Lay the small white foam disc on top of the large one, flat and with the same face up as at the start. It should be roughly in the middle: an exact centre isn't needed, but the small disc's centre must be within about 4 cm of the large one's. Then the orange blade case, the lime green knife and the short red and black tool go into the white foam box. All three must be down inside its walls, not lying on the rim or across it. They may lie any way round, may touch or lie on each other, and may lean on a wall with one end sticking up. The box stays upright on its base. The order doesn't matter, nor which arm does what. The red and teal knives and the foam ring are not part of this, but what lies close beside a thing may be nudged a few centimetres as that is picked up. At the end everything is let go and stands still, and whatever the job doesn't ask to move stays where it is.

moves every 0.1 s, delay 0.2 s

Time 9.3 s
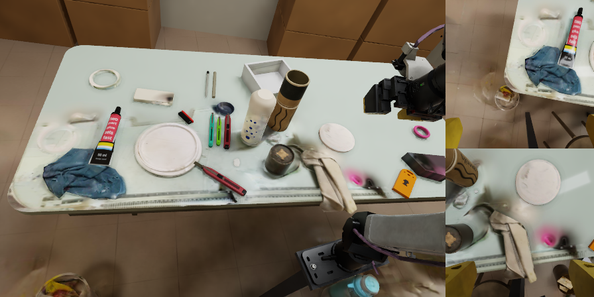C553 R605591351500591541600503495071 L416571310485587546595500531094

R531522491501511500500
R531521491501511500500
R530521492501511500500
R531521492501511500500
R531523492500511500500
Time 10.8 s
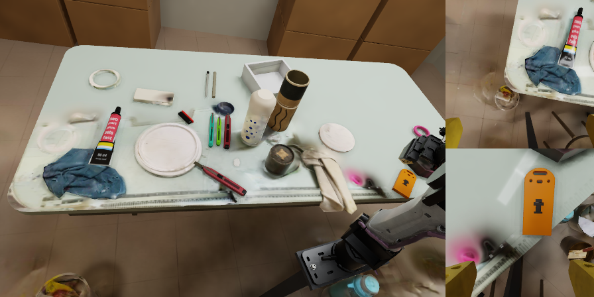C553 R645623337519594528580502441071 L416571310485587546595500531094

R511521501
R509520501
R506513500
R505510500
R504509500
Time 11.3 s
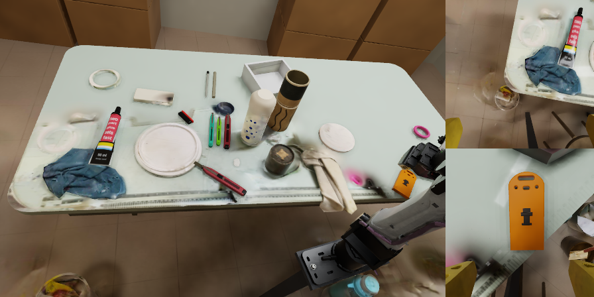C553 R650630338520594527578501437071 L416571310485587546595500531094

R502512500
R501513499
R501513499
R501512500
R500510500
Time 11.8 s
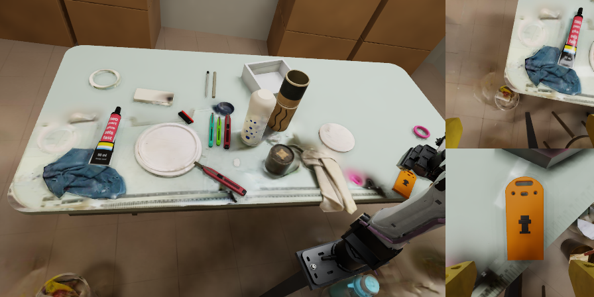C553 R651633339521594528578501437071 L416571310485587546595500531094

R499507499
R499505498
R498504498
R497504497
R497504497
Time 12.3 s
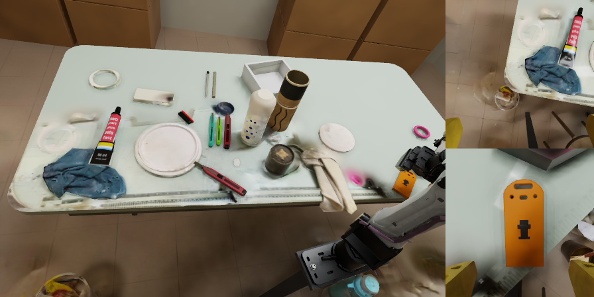C553 R652634339522593528578501437071 L416571310485587546595500531094

R497504497
R497504497
R497504497
R497504497
R497504497
R497504497
R498503498
R498502499
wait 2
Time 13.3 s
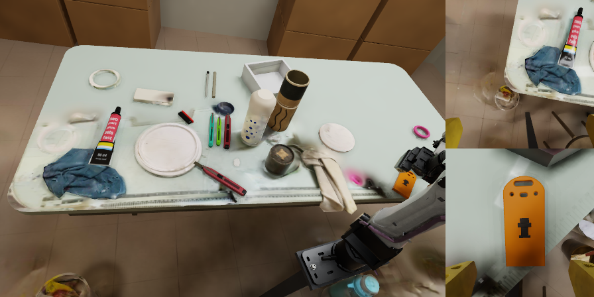C553 R652635339521594527578501437071 L416571310485587546595500531094

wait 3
R504509503
R509518508
R512523511
R514522512
R514516512503499496500
R513513511503499496500
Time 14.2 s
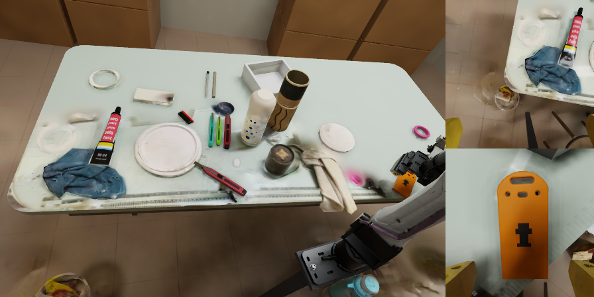C553 R653642340518595525577502436071 L416571310485587546595500531094

R511511510503499496500
R509511509502499497500
R507511507502499497500
R506511507502499497500
R503509505
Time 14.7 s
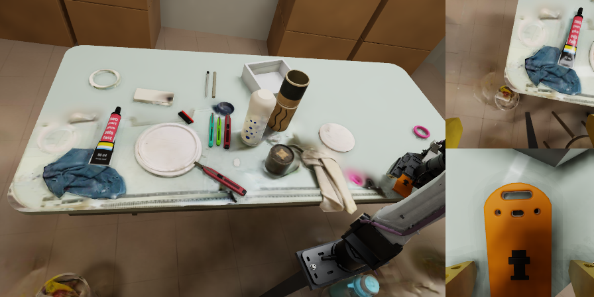C553 R656648342519595526577502436071 L416571310485587546595500531094

R500509502
R497510500499499502467
R495510499499499502467
R494509498498499503483
R493508497498499503494
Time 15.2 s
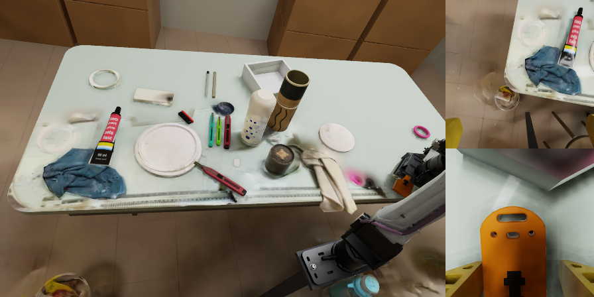C553 R659648344524593529577500436044 L416571310485587546595500531094

R493497497498499503494
R493486497498499503494
R494472497498499503505
R495458498
R497447504
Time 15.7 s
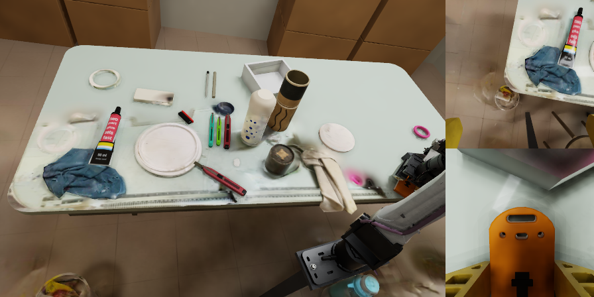C553 R657648343520594527577501436044 L416571310485587546595500531094

R497442509
R486452516501497499500
R474464522500494501500
R467476527500493502500
R466480528501494501500
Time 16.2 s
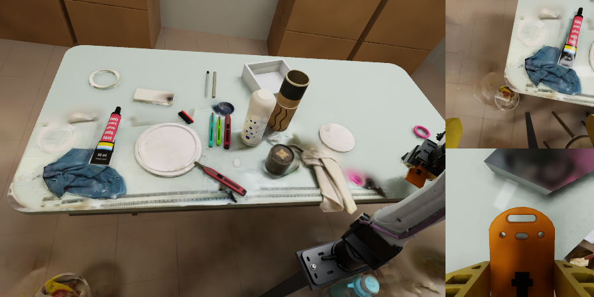C553 R654633347520594527579501439044 L416571310485587546595500531094

R469479531503495500500
R472477533504495499500
R475475535505496499500
R475474536505496499500
R475476536504496499500
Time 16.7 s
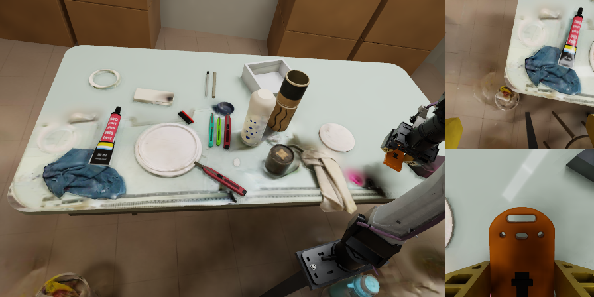C553 R639630358512595527585504448044 L416571310485587546595500531094

R474478535503495500500
R474481534502495501500
R474481533502494501500
R474480534503491502500
R473479534504487503500
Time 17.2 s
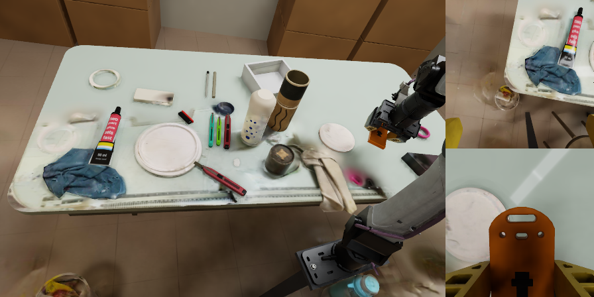C553 R628624371509595531589506455044 L416571310485587546595500531094

R472478535505484504500
R470478535505482505500
R467478536506479506500
R466479536506478506500
R465479535506478506500
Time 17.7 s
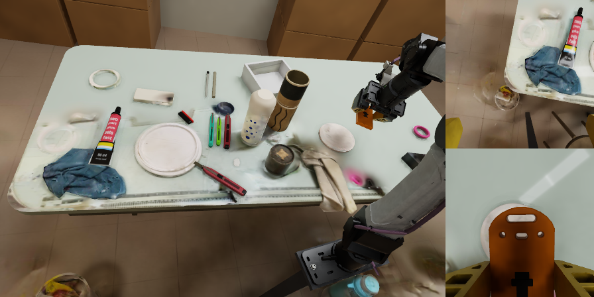C553 R618619384500594535595511471044 L416571310485587546595500531094

R464479535506477506500
R463479535506477507500
R462479534506477507500
R462480533505477507500
R461481532505477506500
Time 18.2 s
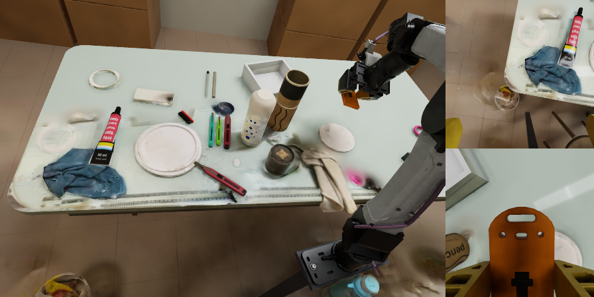C553 R607614398485591538598518495044 L416571310485587546595500531094

R460483531506479505500
R459486530507482503500
R458488529507485502500
R459488531508486502500
R459490531508487502500
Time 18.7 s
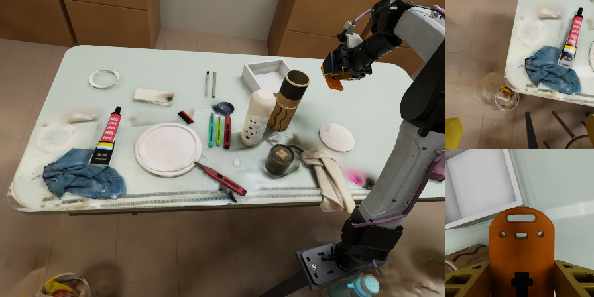C553 R594611411474588539596521516044 L416571310485587546595500531094

R460493531508487502500
R460498529508487501500
R459501529509487501500
R458505528510486501500
R460504529511487501500
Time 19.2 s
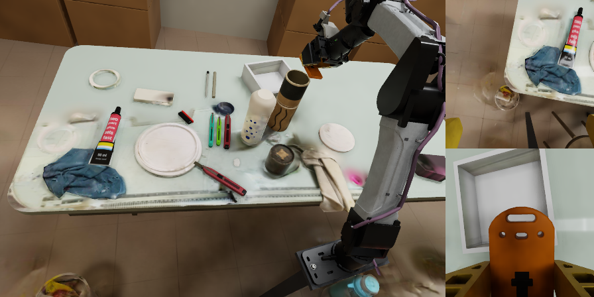C553 R581612421470587540594520529044 L416571310485587546595500531094

R470499524510489502500
R475499522510491502500
R479498520510492502500
R479499520510493502500
R478501518509493502500
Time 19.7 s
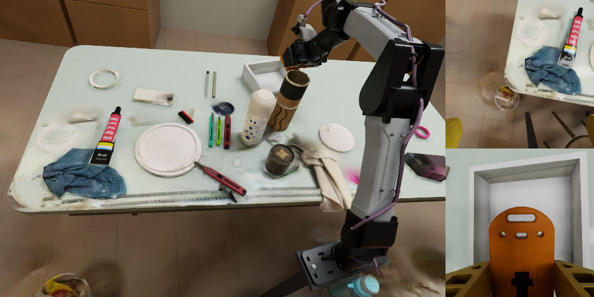C553 R571618427466585540590518539044 L416571310485587546595500531094

R482499514507494502500
R486500511506495502500
R490501509505495502500
R491503508505496502500
R491507506504496502500
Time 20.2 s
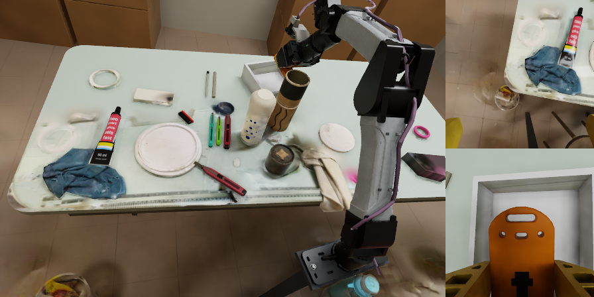C553 R567621430465583542589517542044 L416571310485587546595500531094

R491509505503496502500
R491506505504496502500
R491501507505496502500
R491500506504496502500
R491495506504496502500
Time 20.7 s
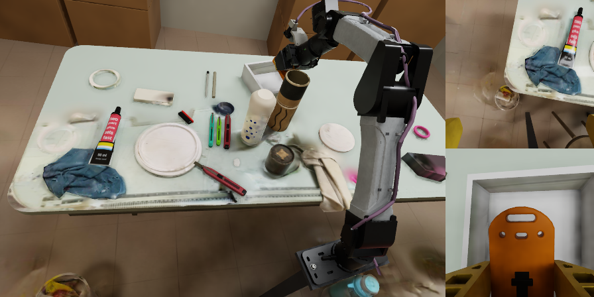C553 R567625430465583542589517542044 L416571310485587546595500531094

R491495506504496502500
R491495506504496502500
R491495505504496502500
R491495505504496502500
R491495505504496502500
R491495505504496502500
R491495505504496502500
R492496504503496501500
R492497503503496501500
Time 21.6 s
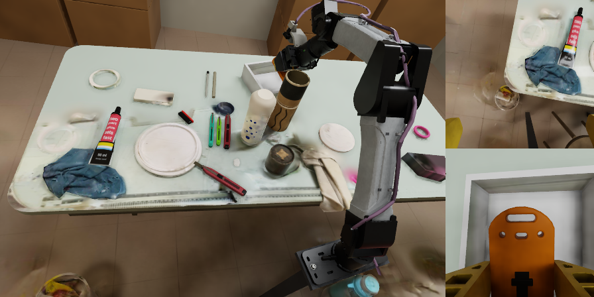C553 R567625431464583543589516543044 L416571310485587546595500531094

R493497503503497501500
R493497503502497501500
R493497503502497501500
R493497502502497501500
R493497502502497501500
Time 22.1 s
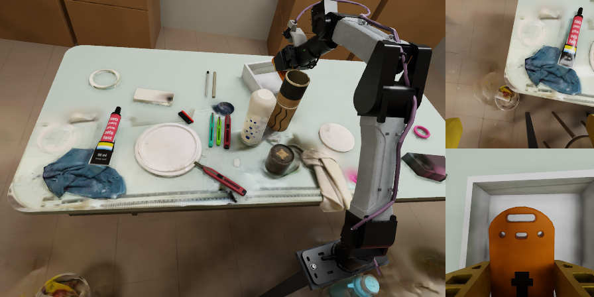C553 R566624431464582544589516544044 L416571310485587546595500531094

R493497502502497501500
R494497502502497501500
R494497502502497501500
R494497502502497501500
R495497503502498501500
R495498503
R495497503
R496497503
R496498502
R497504508502499499500
R498511513503500496500
R498522516503501495500
R499528517504502494500
R501527515504501495500
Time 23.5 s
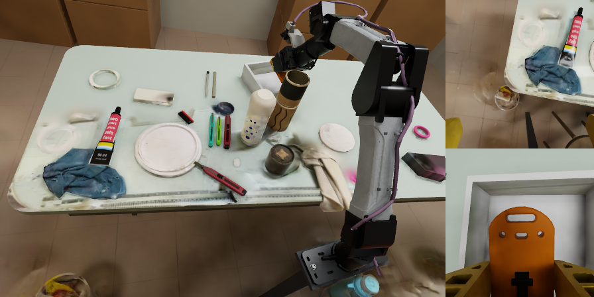C553 R566629432465583543588515544044 L416571310485587546595500531094

R502527511504501497500
R502525508503501498500
R502523506503501498500
R502520507503501499500
R501517506503501499500
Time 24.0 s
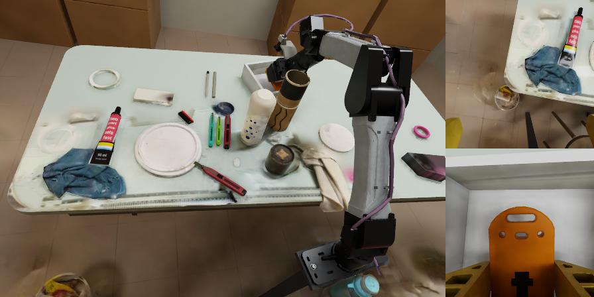C553 R565638434467584544589512544044 L416571310485587546595500531094

R501512506503500499500
R501508505
R501504505502500499514
R501502504502500499512
R501492503501500499508
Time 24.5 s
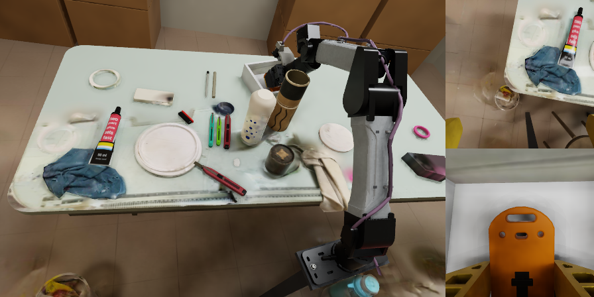C553 R565643435468583545589511544046 L416571310485587546595500531094

R501482502
R501468502
R501455503
R501448503
R501446500
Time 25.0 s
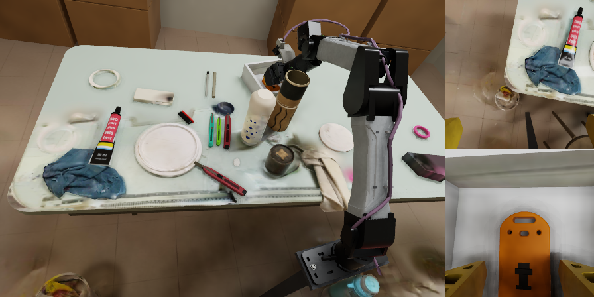C553 R565638436467583546589511544056 L416571310485587546595500531094

R509450492
R516455486499499498500
R528468477497498497500
R536468475498497497500
R543468475500496497500
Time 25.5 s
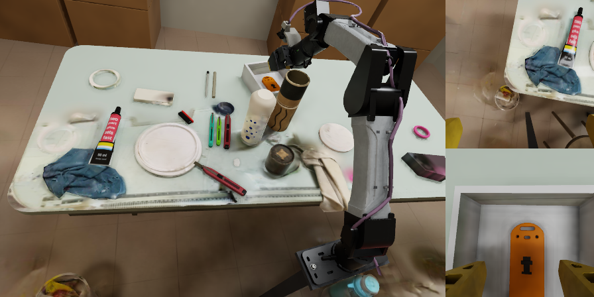C553 R566628434468585543589511545056 L416571310485587546595500531094

R545472474500496497500
R540479472500494497500
R536484470499493497500
R533485468498493497500
R532484467499493497500
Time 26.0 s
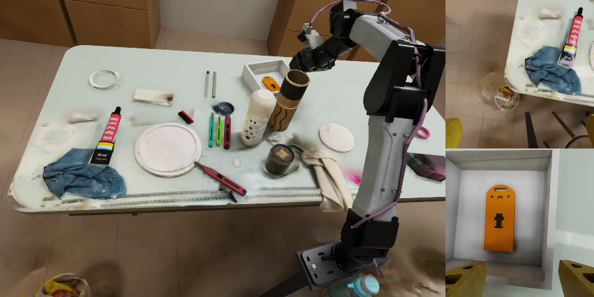C553 R583624426470587539588509547056 L416571310485587546595500531094

R528485464499493496500
R525486460499492495500
R521487459499492494500
R521489459498492494500
R522491459498493493500
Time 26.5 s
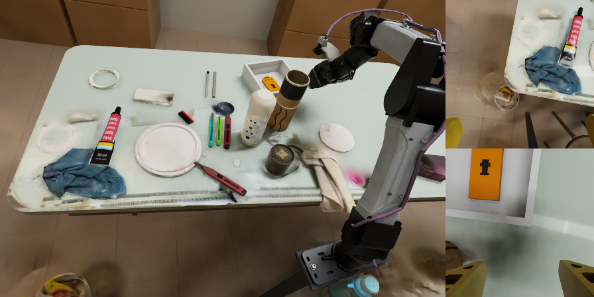C553 R594625413472591532585508553056 L416571310485587546595500531094

R524493458498493492500
R525495457497493492500
R524494461498493492500
R519492471499495493500
R513499479499496494500
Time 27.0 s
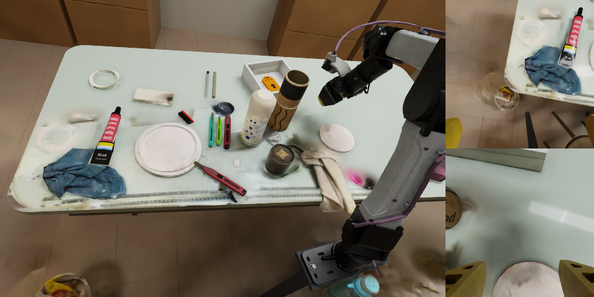C553 R601627398475594525581506559056 L416571310485587546595500531094

R508503486500497495500
R507507488500498496500
R507504491501498497500
R506500497502499497500
R506497500503500497500
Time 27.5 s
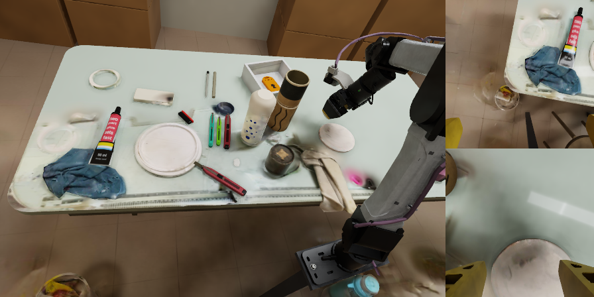C553 R603633391478595520578505562056 L416571310485587546595500531094

R505498501503500498500
R504500500
R503501500
R502502500
R502501498
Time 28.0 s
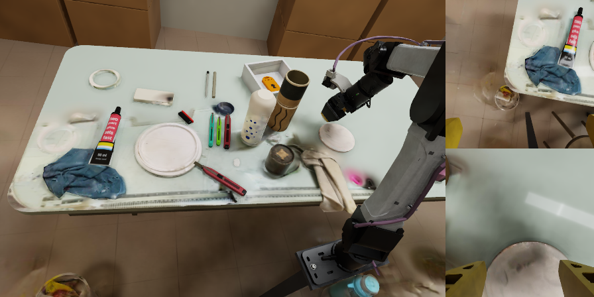C553 R603634392478595522578503563056 L416571310485587546595500531094

R503501497
R503500496
R503499496
R503499496
R503499496
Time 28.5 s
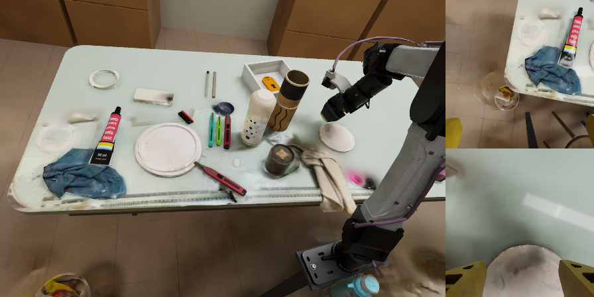C553 R603635393479595524578502563056 L416571310485587546595500531094

R503499496
R503499496
R502499496
R502499496
R501499496
R501499496
R501499496
R501499497
R501499497
R501498497
R501499497
R501499497
R501498497
R501499497
R501499497
R501499497
R501499497
R501499497
R501499497
R502508502499502499500
R502519506
R501527509499503500500
R500533510499503500500
R499531509499503501500
R498526509501503500500
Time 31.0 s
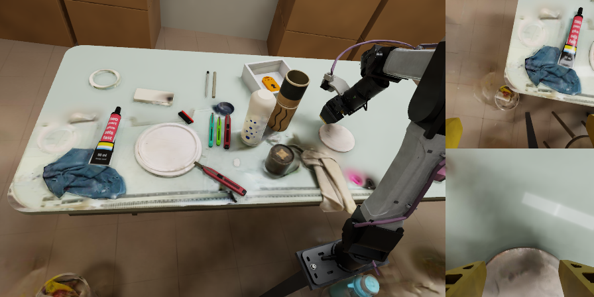C553 R604641394480595522578502562056 L416571310485587546595500531094

R497521509
R496520508
R497519506
R498518503
R501513498
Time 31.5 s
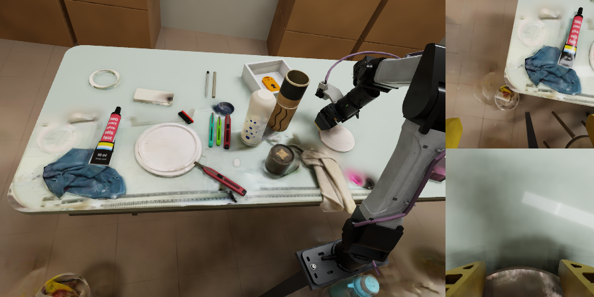C553 R604648396481595523579501561056 L416571310485587546595500531094

R503509493
R508508486
R510508480
R515507475497501501500
R518506469495500500500
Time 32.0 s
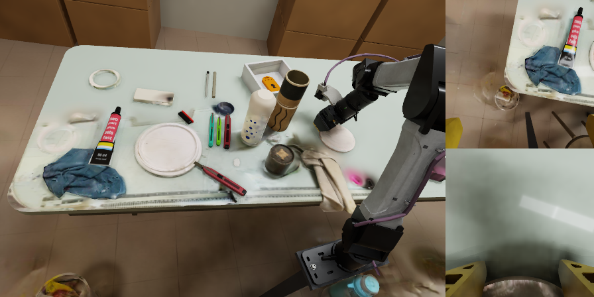C553 R605649396479594527579500561056 L416571310485587546595500531094

R522506464495500499500
R524506460495500499500
R525507457495500499500
R526506457495500499500
R525506458495499499500
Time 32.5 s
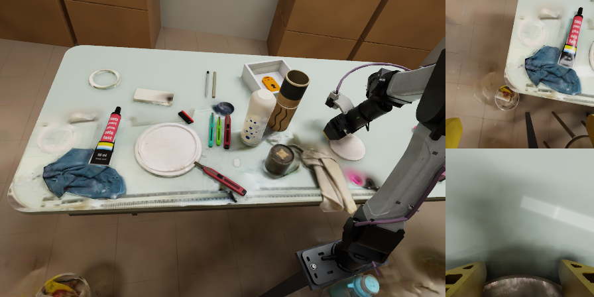C553 R613649386479594528580500560056 L416571310485587546595500531094

R524506457495499499500
R523506457495499499500
R523506456495498498500
R523506456494498498500
R522506455494498498500
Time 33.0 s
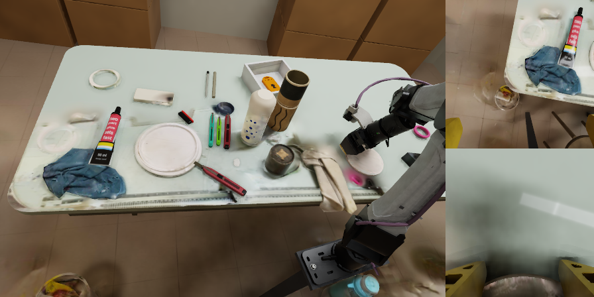C553 R623649373479593529581500559056 L416571310485587546595500531094

R522506455494498499500
R522507455494497499500
R520507457494497499500
R518507458494497499500
R514507462493497499500
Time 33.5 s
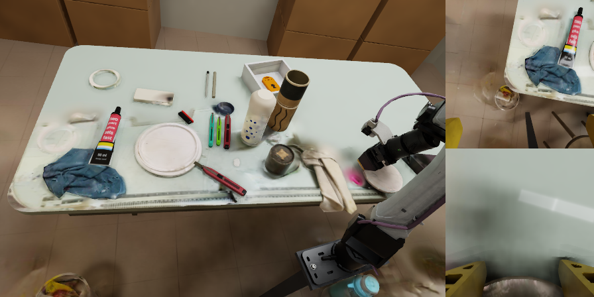C553 R633648361479593530581499558056 L416571310485587546595500531094

R511507465493497499500
R509507468493497499500
R509507468493497500500
R506506473493498500500
R501506479493498500500
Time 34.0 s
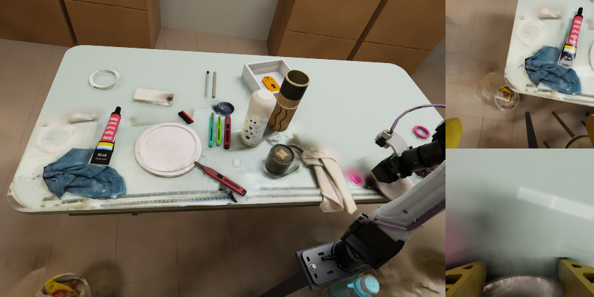C553 R639648353480593530581498559056 L416571310485587546595500531094

R498495484493498500500
R497483486493498500500
R497469487494499500500
R499456492496500500500
R502450492499501500500
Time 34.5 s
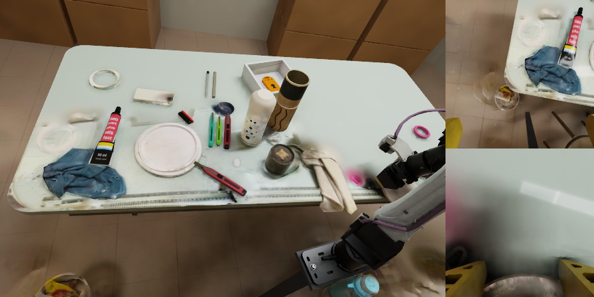C553 R640648349479594526580501560056 L416571310485587546595500531094

R501452488499502502500
R498466483499509509500
R496477482500514515500
R495485483502518518500
R495486486503521520500
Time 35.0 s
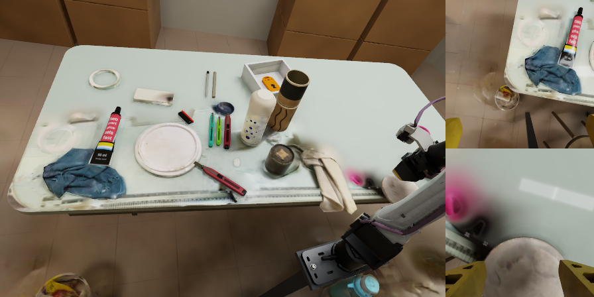C553 R643633345481595526582501557056 L416571310485587546595500531094

R496488488504522521500
R497489489505523521500
R497491489505523522500
R497492489505523522500
R496493489505523523500
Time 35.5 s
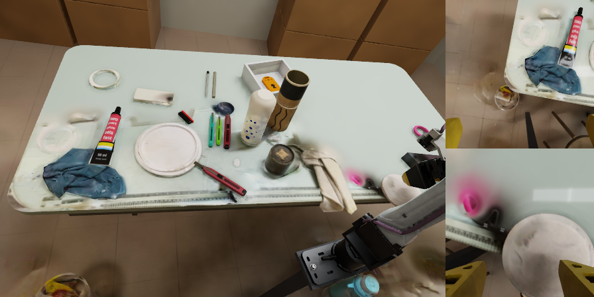C553 R644631337471589534592516535056 L416571310485587546595500531094

R496493489506523523500
R496493489506523523500
R496494488506523523500
R495494489506523524500
R495495489506523524500
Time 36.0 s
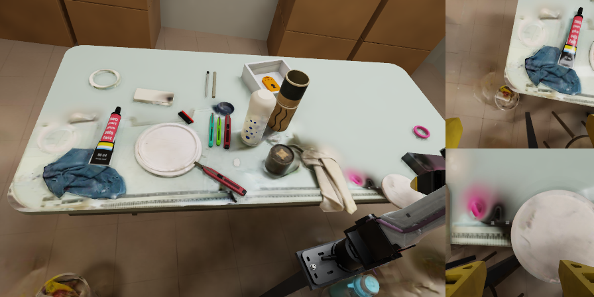C553 R647631330466581548594534510056 L416571310485587546595500531094

R494496489506523525500
R494496489506523525500
R494497489506523525500
R494497490507524525500
R495498491507524525500
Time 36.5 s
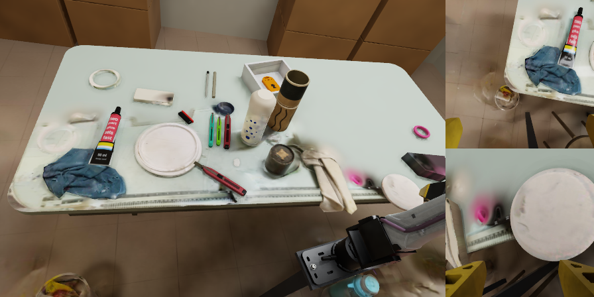C553 R649632322465570562583554485056 L416571310485587546595500531094

R496498491507524525500
R497499492507524525500
R498500492507524525500
R498501492507524525500
R499501492507524524500
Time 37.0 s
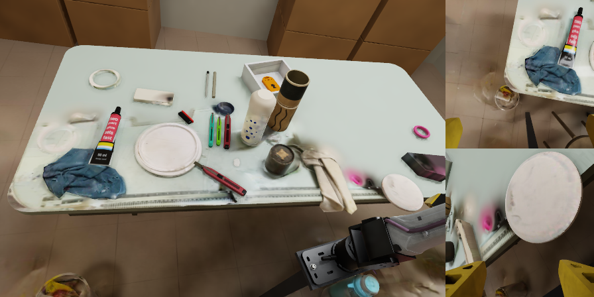C553 R650634317470561574564570468056 L416571310485587546595500531094

R499502493507524524500
R501503493508524523500
R503504495507525522500
R504505496507525522500
R505507499507523520500
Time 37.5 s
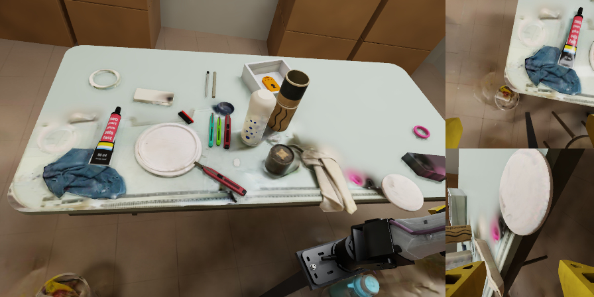C553 R650637311479551583535584458056 L416571310485587546595500531094

R506509501506521517500
R505507503506516513500
R505504506505511509500
R505502508504507506500
R503501510504505505500
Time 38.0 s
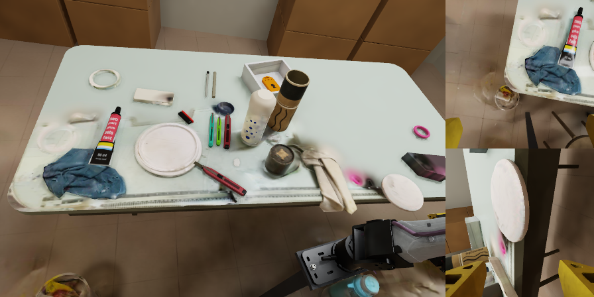C553 R650641310490545589510589456056 L416571310485587546595500531094

R501501511504504505500
R500501513504503504500
R500501514504503504500
R501500511504503504500
R502498508504503503500
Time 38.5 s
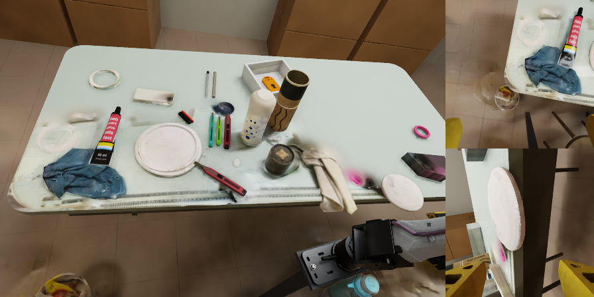C553 R651643312492545589507589456056 L416571310485587546595500531094

R502496506504502503500
R501496505504502503500
R500496505504502504500
R500496505503502504500
R500496505503502504500
